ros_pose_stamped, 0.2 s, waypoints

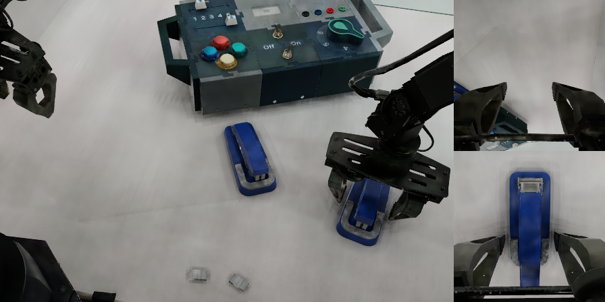R 238 -126 19, 1 -1 -100, -31 -95 0, 67. L 253 338 163, 18 -5 -98, 33 94 2, 68. Camera -104 37 567, 60 7 -80, 11 -99 0
right_pose: {position: {x: 0.2376, y: -0.1262, z: 0.0192}, orientation: {x: 0.987, y: -0.159, z: 0.004, w: 0.003}}
right_gripper: {position: 0.0673}
left_pose: {position: {x: 0.2531, y: 0.3378, z: 0.1632}, orientation: {x: 0.169, y: 0.981, z: -0.008, w: 0.091}}
left_gripper: {position: 0.0678}

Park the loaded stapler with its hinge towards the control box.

right_pose: {position: {x: 0.2377, y: -0.1255, z: 0.0148}, orientation: {x: 0.987, y: -0.159, z: 0.004, w: 0.003}}
right_gripper: {position: 0.0678}
left_pose: {position: {x: 0.2526, y: 0.3382, z: 0.1632}, orientation: {x: 0.169, y: 0.981, z: -0.004, w: 0.092}}
